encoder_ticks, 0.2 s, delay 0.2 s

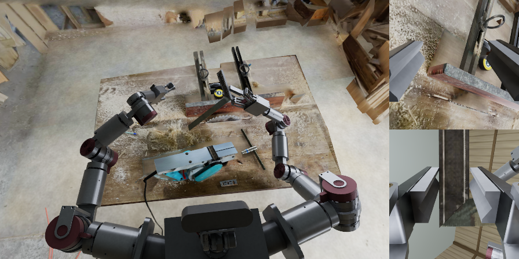R joints 140 -88 -48 -45 98 92 3, 518 -144 426, 17 82 55, 6 55 -84, 30. L joints 0 81 -25 -57 -53 71 -93, 677 124 258, 62 -30 -72, 31 -75 58, 61. Camera -88 44 1210, 49 -3 -87, -10 -99 -2
3640,1044,1498,1531,3159,3093,2084,30,2043,2964,1758,1399,1445,2861,988,61

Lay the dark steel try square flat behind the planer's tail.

3640,1044,1498,1531,3159,3093,2084,0,1918,3052,1706,1295,1408,2791,907,62
